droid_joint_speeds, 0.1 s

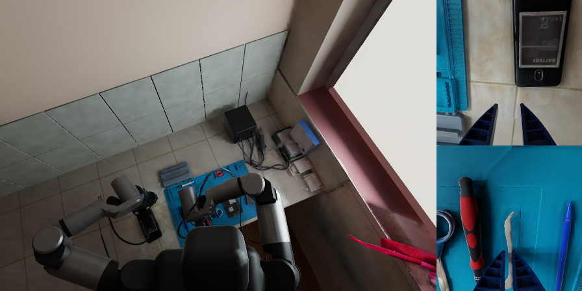R joints -96 -20 90 -100 99 -71 -6, 253 64 19, 0 0 -100, -34 94 0, 7. L joints -64 90 -67 -125 -94 -72 12, 293 281 80, 0 0 -100, -42 91 0, 25. Camera 75 -42 1254, 39 -1 -92, -5 -100 -1

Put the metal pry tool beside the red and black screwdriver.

[0.03, 0.03, 0.04, 0.05, 0.03, 0.03, -0.02, 1.00, 0.00, 0.00, 0.00, 0.00, 0.00, 0.00, 0.00, 0.75]
